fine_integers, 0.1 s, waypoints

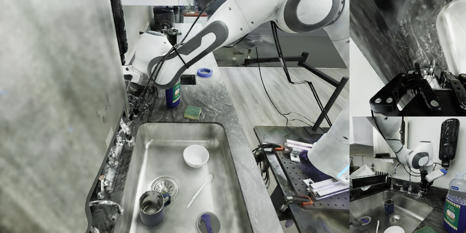R 791 -140 245, 37 9 -92, -86 41 -30, 32. Camera 583 483 736, 2 -78 -62, -100 -3 0
79086,-13990,24501,-15238,23103,-1811,3198

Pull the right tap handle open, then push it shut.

78087,-14016,26501,-15119,23280,-1755,4976
